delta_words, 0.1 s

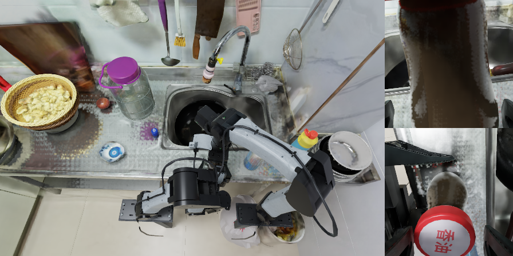R 84 712 290, -2 100 3, 15 -3 99, 61. L 81 807 288, 13 8 99, 99 5 -13, 91. Camera 845, -1 87 49, 100 1 0

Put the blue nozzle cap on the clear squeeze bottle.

R open 1 L right 4 up 5 cw 1 tipright 3 close 1
